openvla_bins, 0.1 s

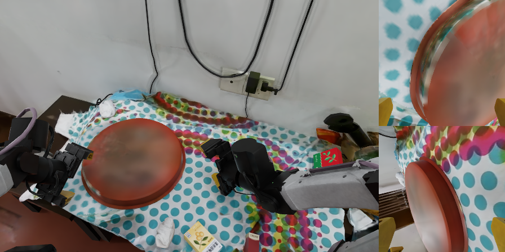R 61 104 699, -54 -13 83, 34 87 35, 89. L -296 132 654, 18 28 94, 39 -90 19, 94. Camera 674, 0 -66 -75

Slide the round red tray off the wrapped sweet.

128 129 129 128 128 128 243 128 127 128 128 128 128 255
